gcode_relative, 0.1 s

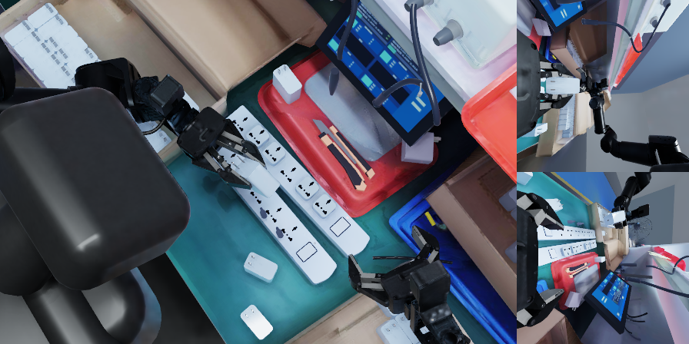R 389 -153 168, 17 91 -38, 98 -19 0, 107. L 273 38 232, 27 -96 8, -96 -28 -7, 31. Camera 128 -190 1200, 15 22 -96, 82 -57 0

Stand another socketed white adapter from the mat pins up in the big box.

T2 G91 G1 X-0.7 Y12.5 Z-3.0 A2.0 B0.3 C-0.3 S19.2
